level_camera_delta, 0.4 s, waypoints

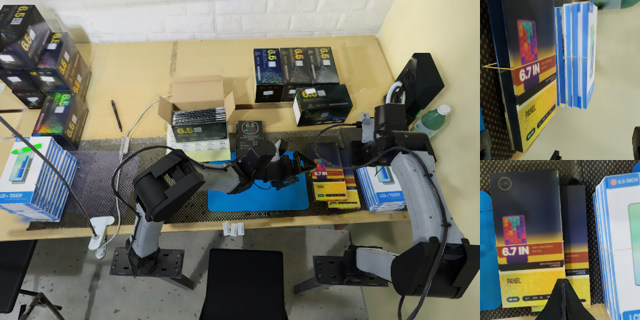R 342 736 400, 0 92 39, 100 0 -1, 0. L 198 813 386, 93 36 13, 36 -93 1, 98. Camera 917, 0 88 47, 100 0 0

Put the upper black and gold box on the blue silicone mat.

L543551504501499499500
